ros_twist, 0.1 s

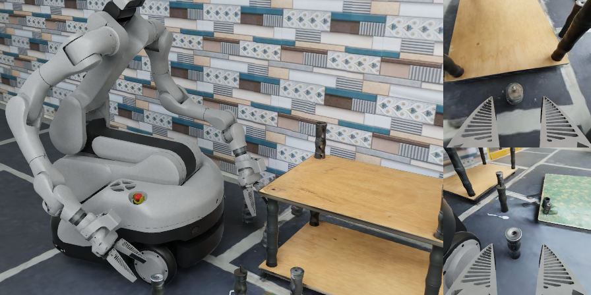R 216 -389 182, 72 15 -68, 20 -98 0, 94. L 458 206 158, 45 -20 -87, -40 -92 1, 93. Base. Camera 977 -1616 1118, -34 88 -34, 93 36 0

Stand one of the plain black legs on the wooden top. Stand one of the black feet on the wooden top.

right_twist: {linear: {x: 0.005, y: 0.002, z: -0.020}, angular: {x: 0.02, y: 0.00, z: 0.02}}
right_gripper: {position: 0.094}
left_twist: {linear: {x: 0.001, y: -0.006, z: -0.023}, angular: {x: 0.00, y: 0.00, z: 0.00}}
left_gripper: {position: 0.093}
cmd_vel: {linear: {x: 0.000, y: 0.000}, angular: {z: 0.00}}
